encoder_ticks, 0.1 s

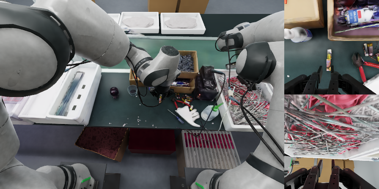R joints -9 57 -13 -67 -20 74 -33, 472 -595 111, -82 -22 -53, 26 -97 1, 25. L joints -18 32 -24 -117 22 144 -54, 437 -92 39, 0 0 -100, -5 -100 0, 25. Camera 53 -13 702, 52 4 -85, 4 -100 -2
1945,2702,1903,1291,1818,2889,1675,25,1840,2413,1775,719,2293,3688,1432,25

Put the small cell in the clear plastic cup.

1942,2525,1906,1105,1822,2974,1674,26,1833,2431,1783,725,2302,3702,1424,25
